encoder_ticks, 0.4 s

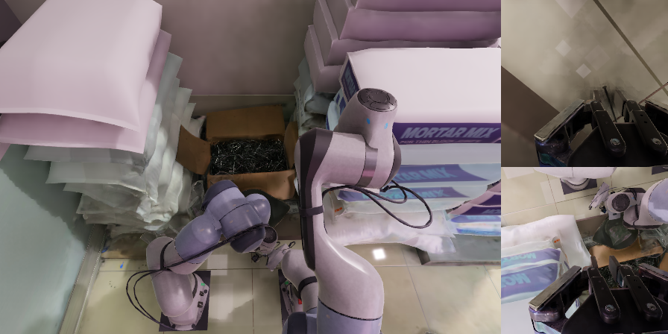R joints -16 -54 6 -113 6 66 1, 203 -242 721, 9 -1 -100, 17 99 0, 24. L joints -65 35 9 -148 40 183 -145, 175 -84 13, 3 3 -100, -73 69 0, 28. Camera -176 0 1379, 54 -3 -84, -2 -100 2
1871,1432,2119,758,2112,2797,2059,24,1304,2449,2149,365,2499,4129,404,28

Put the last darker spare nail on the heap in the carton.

1871,1432,2119,758,2112,2797,2059,25,1304,2448,2148,365,2499,4129,404,26
